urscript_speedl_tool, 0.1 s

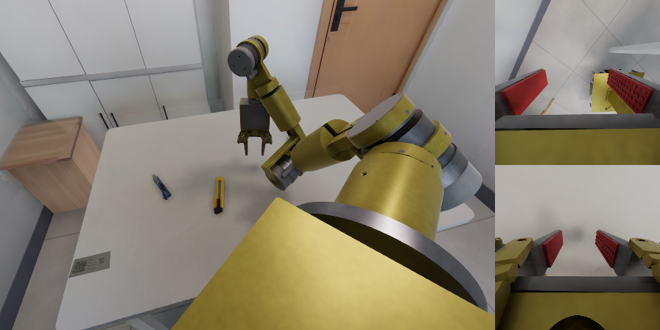R 23 567 625, 1 100 0, 100 -1 -5, 49. L -585 577 -164, 1 100 2, 60 -2 80, 83. Base. Head -54 46. Camera 644, 0 71 70, 100 0 0

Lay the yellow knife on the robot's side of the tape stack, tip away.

speedl(in_tool([-0.218, -0.194, 0.011, -0.02, 0.00, -0.09]), a=5) # right
rq_move(94) # right
speedl(in_tool([0.000, 0.000, 0.000, 0.00, 0.00, 0.00]), a=5) # left
rq_move(0) # left
set_base([0.000, 0.000, 0.00])
set_head([0.00, 0.00])
